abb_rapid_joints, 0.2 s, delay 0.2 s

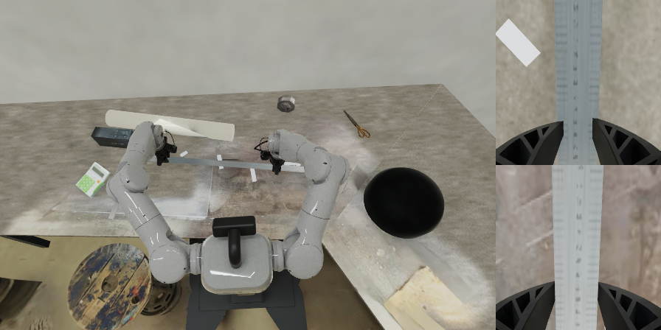R joints -144 71 112 -89 74 25 40, 466 -194 42, 6 0 -100, 99 -12 6, 31. L joints 155 59 -113 -58 -49 -6 -59, 538 356 44, 7 -1 -100, -99 11 -8, 31. Camera -140 -47 1257, 46 0 -89, -4 -100 -2
T_ROB_R: MoveAbsJ [-143.5,70.7,111.5,-89.1,74.3,25.1,39.7], vmax, fine, tool0;
T_ROB_R: g_MoveTo 31.2;
T_ROB_L: MoveAbsJ [154.9,59.0,-113.3,-58.2,-49.1,-5.5,-58.7], vmax, fine, tool0;
T_ROB_L: g_MoveTo 31.4;

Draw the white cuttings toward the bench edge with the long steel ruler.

T_ROB_R: MoveAbsJ [-151.9,75.7,111.8,-72.6,72.1,20.6,40.4], vmax, fine, tool0;
T_ROB_R: g_MoveTo 0.0;
T_ROB_L: MoveAbsJ [165.7,64.3,-117.0,-39.6,-51.9,-9.7,-58.2], vmax, fine, tool0;
T_ROB_L: g_MoveTo 0.0;
